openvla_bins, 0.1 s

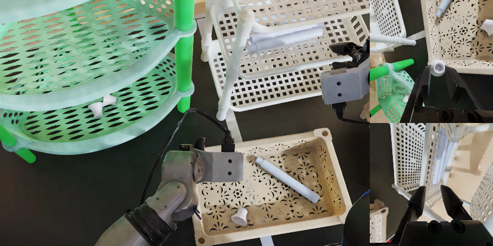R 266 -119 717, -37 -41 84, -28 -81 -51, 29. L 30 75 775, 22 2 98, -2 100 -1, 25. Camera 848, 1 -39 -92

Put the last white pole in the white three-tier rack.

128 136 130 123 125 133 95 119 124 126 134 122 131 0
